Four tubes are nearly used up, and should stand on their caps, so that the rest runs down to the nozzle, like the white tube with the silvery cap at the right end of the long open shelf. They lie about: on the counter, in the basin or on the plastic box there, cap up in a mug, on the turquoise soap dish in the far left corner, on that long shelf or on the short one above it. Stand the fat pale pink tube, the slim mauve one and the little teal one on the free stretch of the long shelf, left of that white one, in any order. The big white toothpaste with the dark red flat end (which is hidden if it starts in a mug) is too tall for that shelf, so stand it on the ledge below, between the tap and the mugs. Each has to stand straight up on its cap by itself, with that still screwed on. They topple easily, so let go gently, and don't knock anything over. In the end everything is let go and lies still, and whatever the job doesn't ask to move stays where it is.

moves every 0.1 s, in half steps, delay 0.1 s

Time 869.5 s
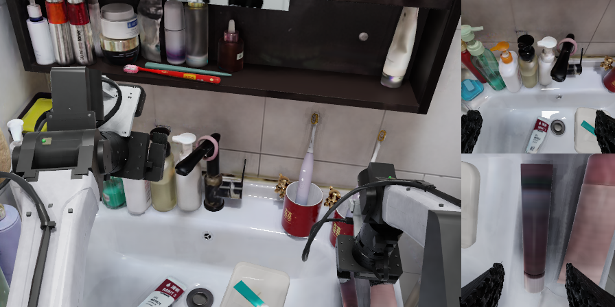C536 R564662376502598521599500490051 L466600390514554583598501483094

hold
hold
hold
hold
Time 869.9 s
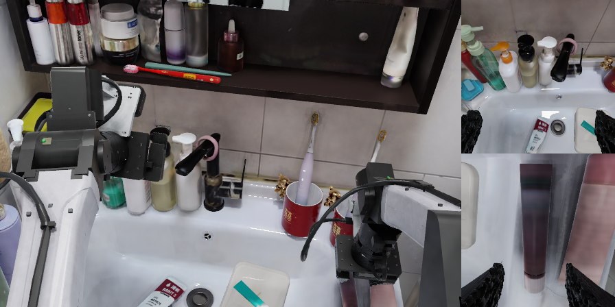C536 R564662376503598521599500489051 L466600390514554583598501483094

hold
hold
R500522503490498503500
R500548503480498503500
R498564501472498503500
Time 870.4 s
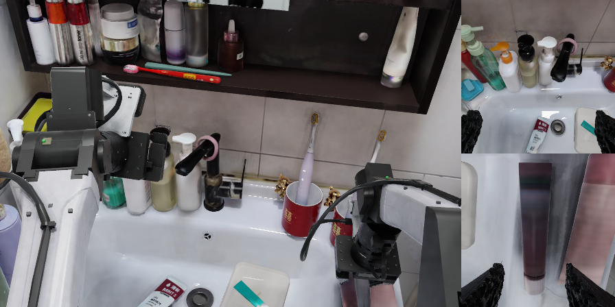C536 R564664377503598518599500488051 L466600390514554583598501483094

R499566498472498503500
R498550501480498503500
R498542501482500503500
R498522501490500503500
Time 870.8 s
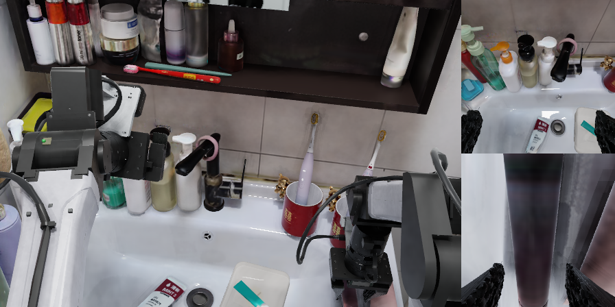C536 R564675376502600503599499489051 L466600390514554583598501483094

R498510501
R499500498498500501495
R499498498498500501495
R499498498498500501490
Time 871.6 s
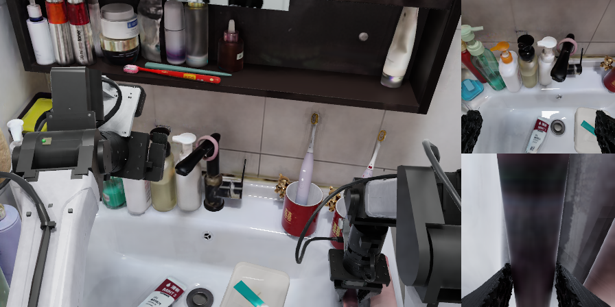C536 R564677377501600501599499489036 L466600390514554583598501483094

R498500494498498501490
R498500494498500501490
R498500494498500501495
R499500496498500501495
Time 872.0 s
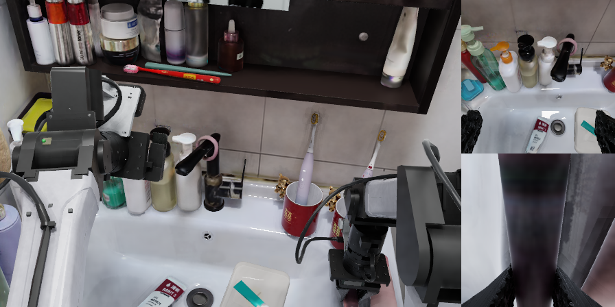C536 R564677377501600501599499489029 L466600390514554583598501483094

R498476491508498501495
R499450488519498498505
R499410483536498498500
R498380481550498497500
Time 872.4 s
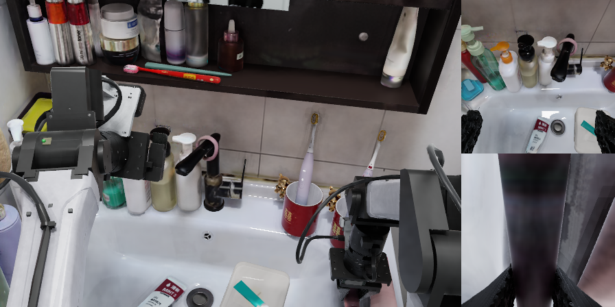C536 R564674377502600505599499489029 L466600390514554583598501483094

R498354501569498495500
R499344521581498494500
R499332551592496492500
R498320577601496491500
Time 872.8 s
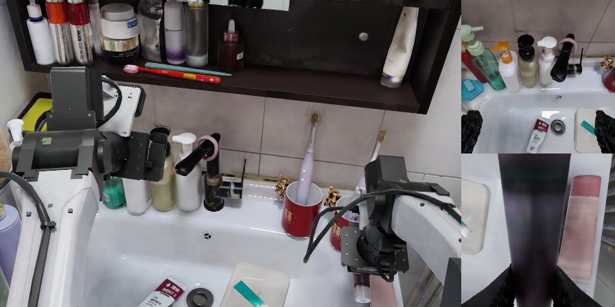C536 R564650376504592540599501489029 L466600390514554583598501483094

R499308591606496490500
R499296594607496489500
R499286591610498489500
R500272586612498488500
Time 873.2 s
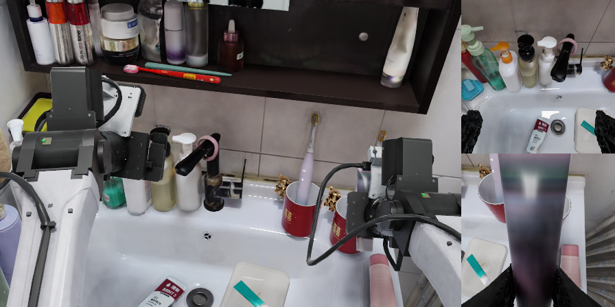C536 R563625386505565575600502492029 L466600390514554583598501483094

R501260577614500488500
R503250566616502487500
R501258557612502488500
R502270549604502488500
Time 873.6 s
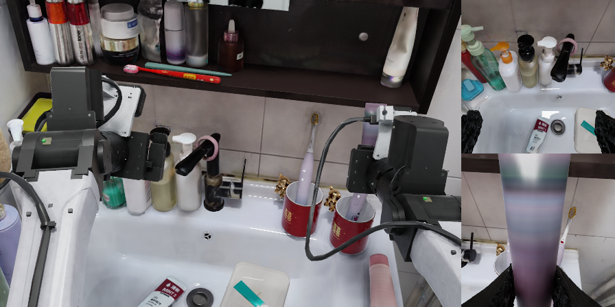C536 R562601397506528596600501494029 L466600390514554583598501483094

R502308546587504492500
R502332539575504493500
R503346528568504493500
R505356519564504494500
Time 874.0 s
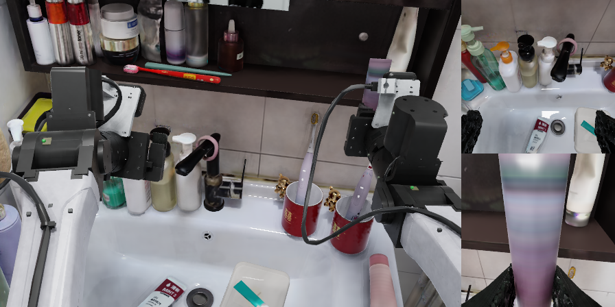C536 R562588406506505600600500494029 L466600390514554583598501483094

R504368512556504495500
R505378506552504496500
R505392496545504496500
R503402488540504497500
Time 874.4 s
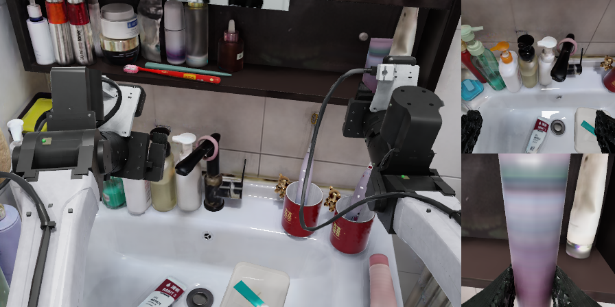C536 R562580413506490599600499494029 L466600390514554583598501483094

R504410482535504496500
R504416482533504497500
R504420482530504497500
R504422482529504498500
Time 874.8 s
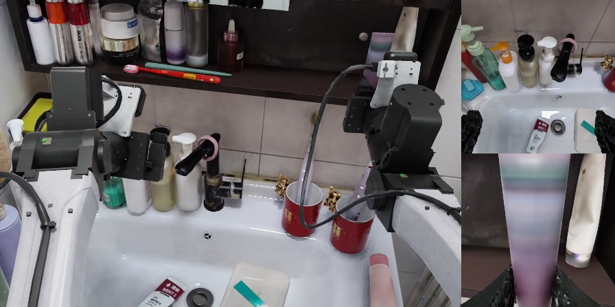C536 R562578413506486599600499494029 L466600390514554583598501483094

R502430483526502498500
R502444486522502499500
R502462489517500499500
R500474490512500499500
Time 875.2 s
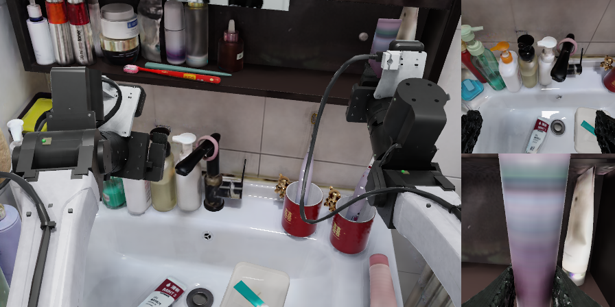C536 R562571412507478597600499492029 L466600390514554583598501483094

R500484493507500500500
R499494496
hold
hold
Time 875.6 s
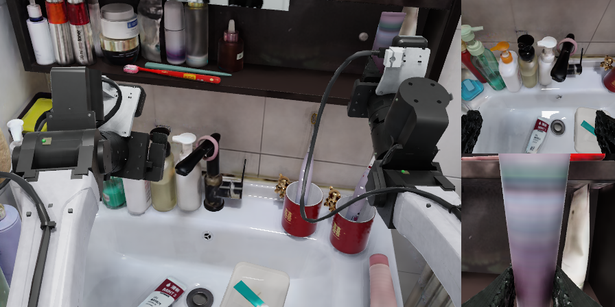C536 R562568411507474596600499492029 L466600390514554583598501483094

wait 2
R500510523
R501518547
R501528564
R501540574493500500500
R502536562491500502500
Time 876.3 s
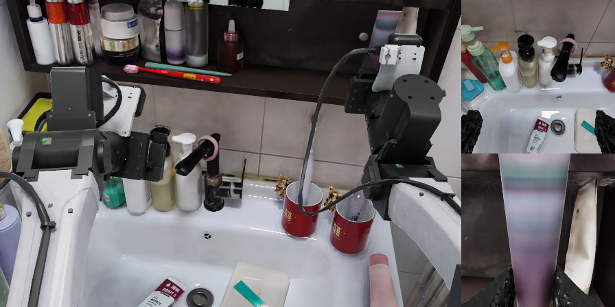C536 R562570417507474596600499492029 L466600390514554583598501483094

R501522547494500502500
R501512534
R500514530496500501500
R500520530
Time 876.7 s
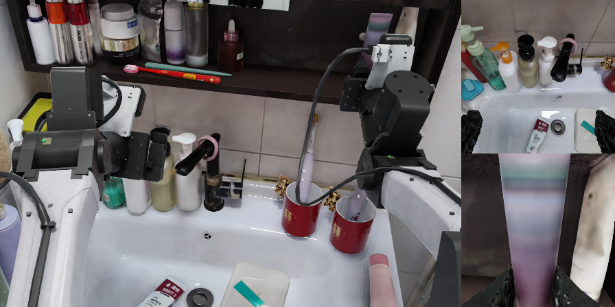C536 R562573423507476597600499492029 L466600390514554583598501483094

R502522529
R502526526493500500500
R500528523493500500500
R500526520491500502500
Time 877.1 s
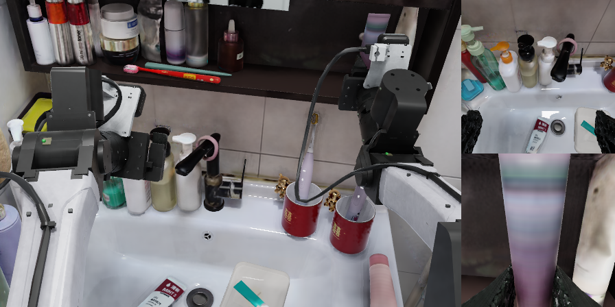C536 R562574425507477597600499492029 L466600390514554583598501483094

R502524519491500502500
R503524520487500503500
R501528522484500502500
R503534523481500502500
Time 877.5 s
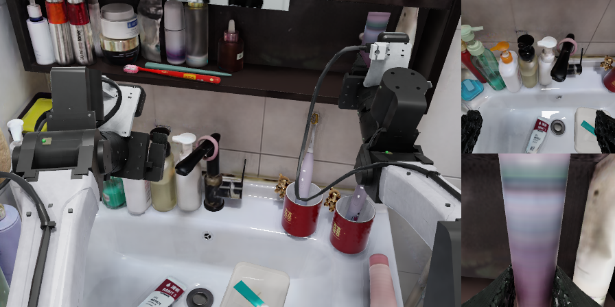C536 R562573425507477597600499492029 L466600390514554583598501483094

R503540523477500503500
R503544523477500503500
R503542523475500504500
R503544523475500504500
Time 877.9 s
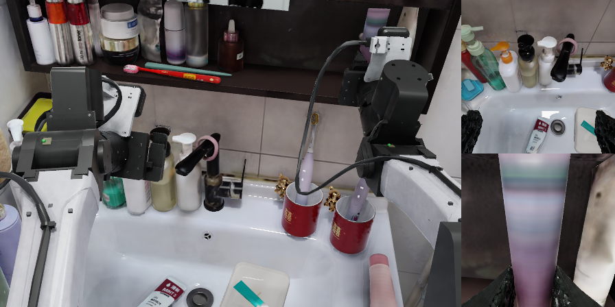C536 R562572426507480598600498492029 L466600390514554583598501483094

R503542523475500504500
R504544522476500505500
R504546522476500505500
R504546522476500505500
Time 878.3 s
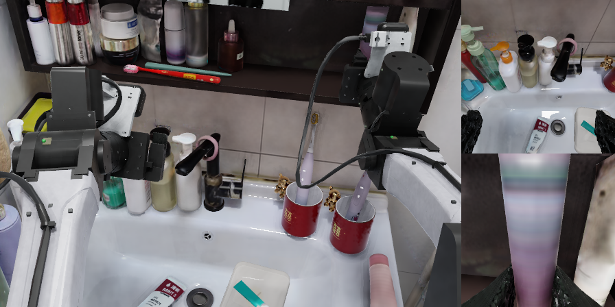C536 R562572426507486599600498492029 L466600390514554583598501483094

R504544522476500505500
R504544522476500505500
R504544522476500505500
R506546521479500506500
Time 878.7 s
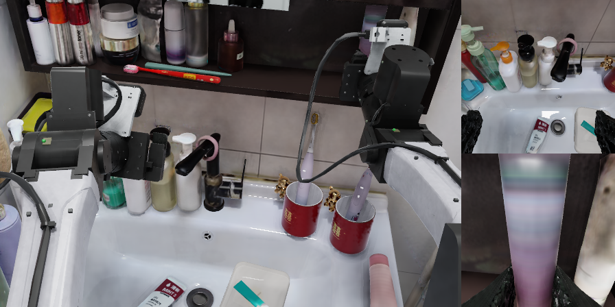C536 R562573427507491599600498492029 L466600390514554583598501483094

R505544519482500506500
R503544518484500505500
R503540518486500505500
R504532515488500504500
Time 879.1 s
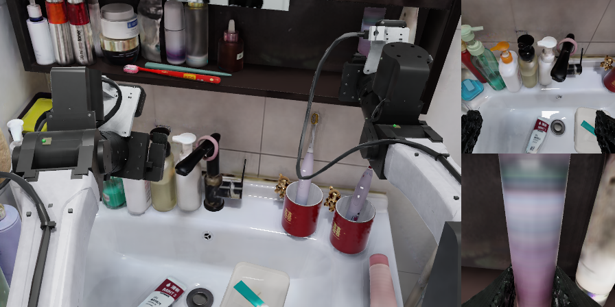C536 R562574428507494600600498493029 L466600390514554583598501483094

R503516508495500504514
R504512505
R500508503498500501509
R498500501502500499500
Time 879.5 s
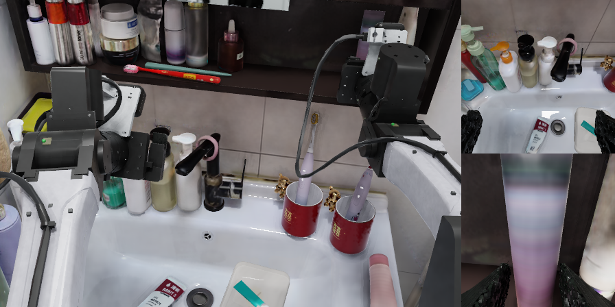C536 R562577429507498600600500493041 L466600390514554583598501483094

R496494495504498499511
R497492490504500499511
R497490472506498498508
R496490458507498500500
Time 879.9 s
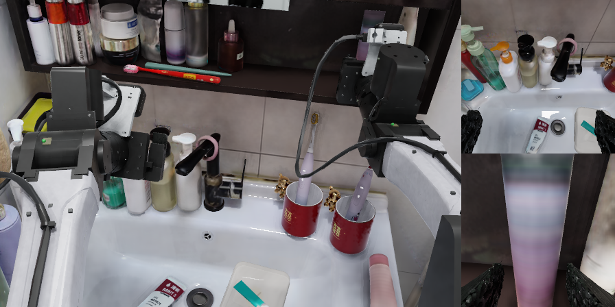C536 R562577429507498600600500493052 L466600390514554583598501483094

R496490432507498500500
R495486414510498500500
R493482412512498499500
R492486420512498499500
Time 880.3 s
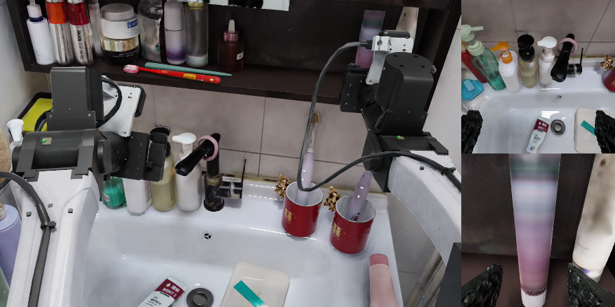C536 R562576421507496600600501493053 L466600390514554583598501483094

R492496450507498500500
R492504473
R493506488
R492506489
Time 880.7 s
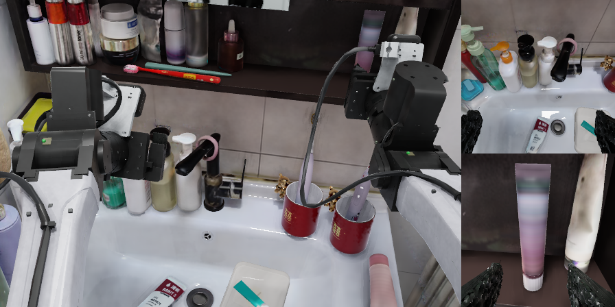C536 R562574414507493599600501493053 L466600390514554583598501483094

R492506489
R493500490
R496490491
R500486493506500498500
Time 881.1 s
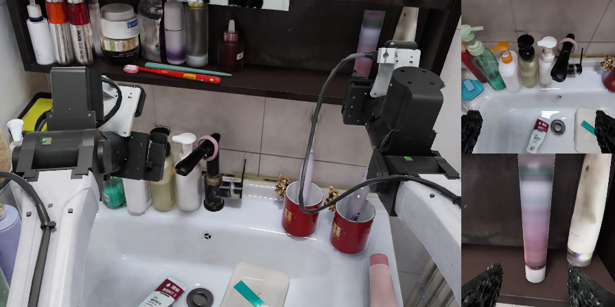C536 R561577414507495600600501493053 L466600390514554583598501483094

R499490496
hold
hold
hold
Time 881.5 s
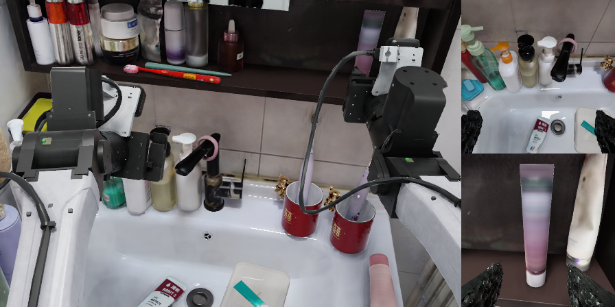C536 R561575413507492599600501494053 L466600390514554583598501483094

R500504500
hold
hold
hold
hold
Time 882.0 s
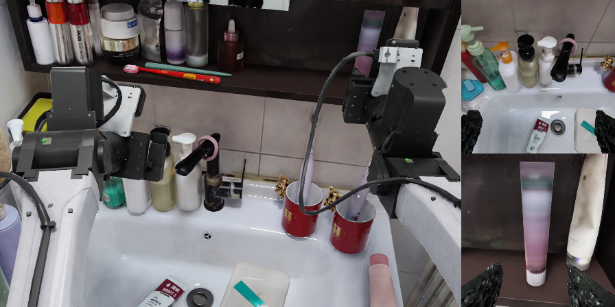C536 R561575413507492599600501494053 L466600390514554583598501483094

R506524488494500499500
R512546473489502498500
R521582451480504497500
R530606437472504496500
R535634428465504497507
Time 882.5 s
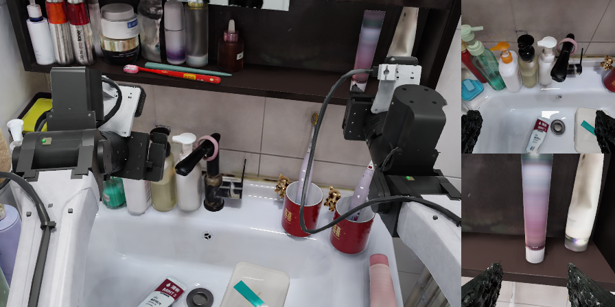C536 R562582408507496600600500493053 L466600390514554583598501483094

R537652424459504496507
R531666421456502496509
R528668421455502497506
R527666419456504498508
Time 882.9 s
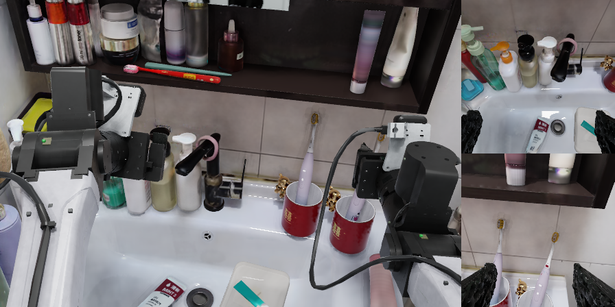C536 R568604394511512599599496489063 L466600390514554583598501483094

R527662419457504500505
R527662419458506502507
R527662419458506502505
R523660422458508504508
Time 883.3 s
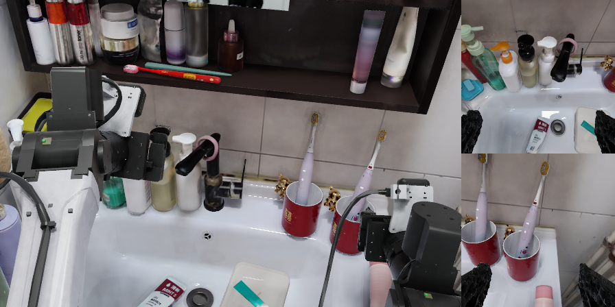C536 R572624382515527595599492486071 L466600390514554583598501483094

R522658423458508504505
R520648434456508511500
R520638444454510515500
R512602473455506517500
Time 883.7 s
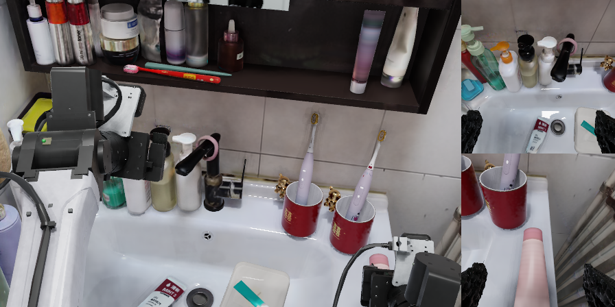C536 R578649370522545587598490480078 L466600390514554583598501483094

R504578492455500520500
R501550504463498518500
R504514515477498513500
R505492516490500507500
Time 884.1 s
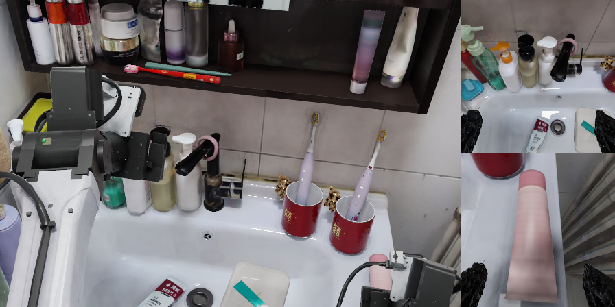C536 R578664367518566573598494481078 L466600390514554583598501483094

R503490510496500505500
R501492504
R501494504
R501494504
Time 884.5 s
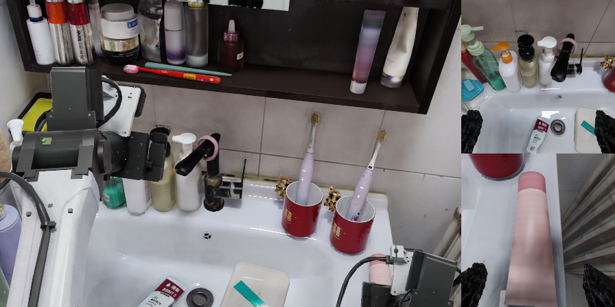C536 R579664368518568571598494481078 L466600390514554583598501483094

R501494504
R501494502
R502496499
hold
R499504496
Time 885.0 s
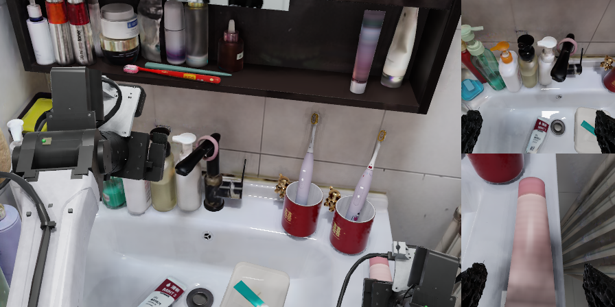C536 R579663369517568571598495482078 L466600390514554583598501483094

hold
hold
hold
hold
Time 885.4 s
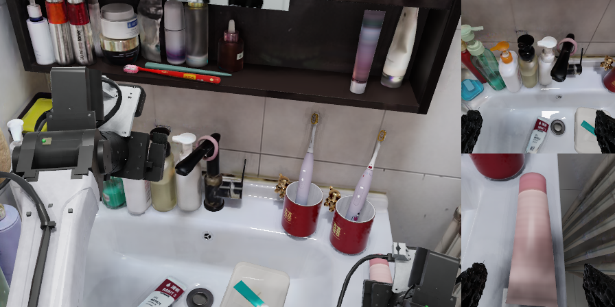C536 R579663369516569571598496482078 L466600390514554583598501483094

R502510509492500503500
R501522514484498505500
R503530520480498507500
R501538522478496507500
R500534523480496507500
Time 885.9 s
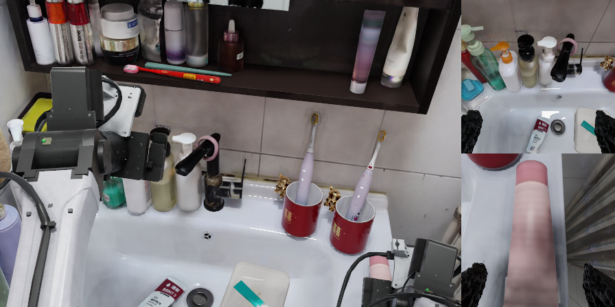C536 R579667370513576563598498482078 L466600390514554583598501483094

R499530526482496506500
R498528524486496505500
R497530520486496505500
R495528516488496504500
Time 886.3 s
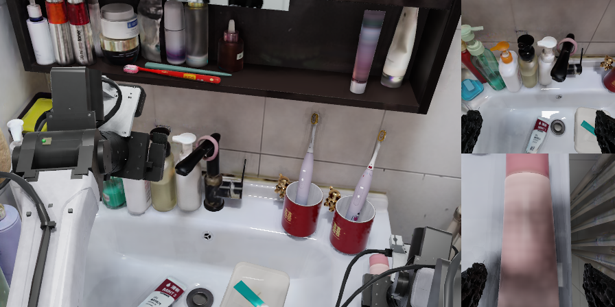C536 R581672373510583555598500482078 L466600390514554583598501483094

R493524518490496503500
R491514512496496501500
R490508507
R492504503500496500495
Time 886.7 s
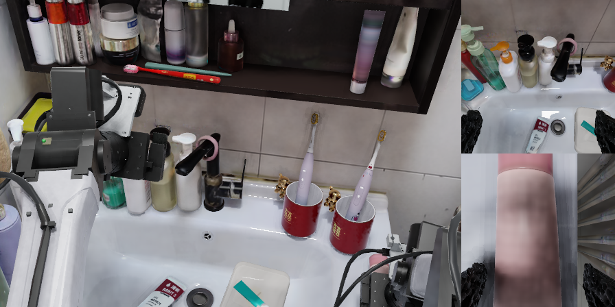C536 R581676375507587550598502483078 L466600390514554583598501483094

R492504503500496500495
R492504503500496500490
R492504503500496500490
R492502503500498500490
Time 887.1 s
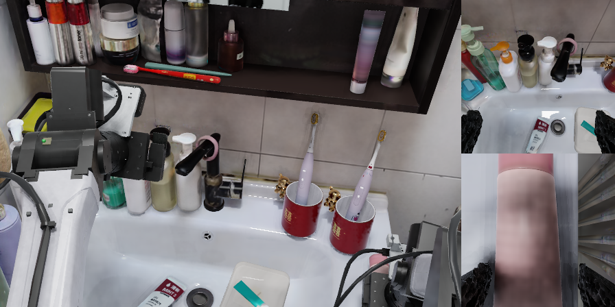C536 R581676375507587549598502483071 L466600390514554583598501483094

R494502502502498499490
R498500501502498499490
R500500500502500499490
R500502497500500500490
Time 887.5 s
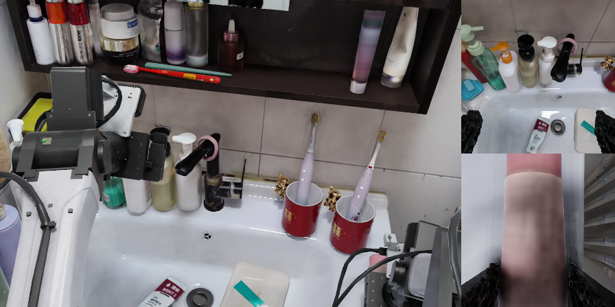C536 R580676376507586550599502484054 L466600390514554583598501483094

R500502497500500500490
R500502497500500500490
R500504497500500500495
R500502497500500500495
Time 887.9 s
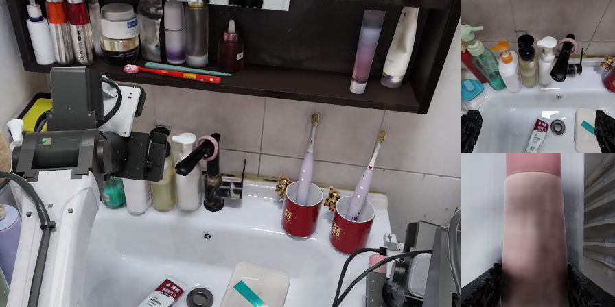C536 R580676376507586550599502484051 L466600390514554583598501483094

R499478496509500496495 L518506507509510498500
R501454494520500493505 L535510513517522499500
R499416496536502488500 L567514522536540501500
R498386501547502486500 L595498528557558502500
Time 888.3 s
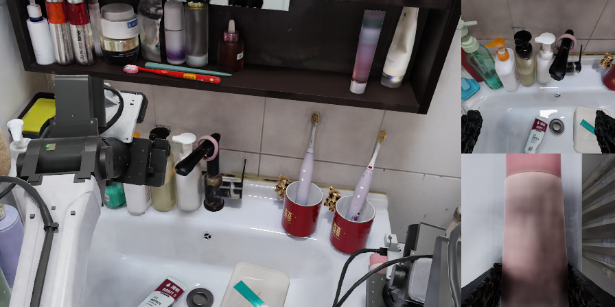C536 R579673375508584554599501484051 L468605392517554582598500479094

R468386497536502511500 L613470527579570508495
R436400489519500538500 L618446526594574511495
R405418484494500565500 L615430513605572516490
R389414489481498580500 L609420498611570516491
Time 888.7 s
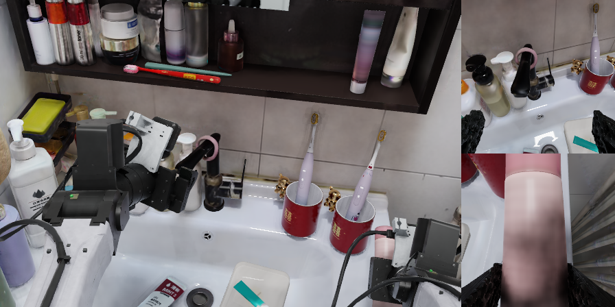C536 R575656375506572569599507485051 L482612395543533584587509452088

R386410492474500585500 L597428482606562517490
R387420483465502587500 L590438469602556518494
R385428477454502588500 L581458458593548517491
R382424474447502588500 L575474453586542517494
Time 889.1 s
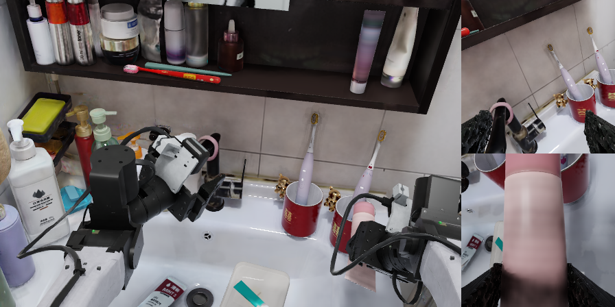C536 R563643378481574565592536485051 L495609395563506577571534439078

R382414477443504586500 L565490450574536514495
R383408476440504583500 L558502451564532514500
R385408475433506581500 L549510455550526510500
R388408472427506579500 L542516460539522508500
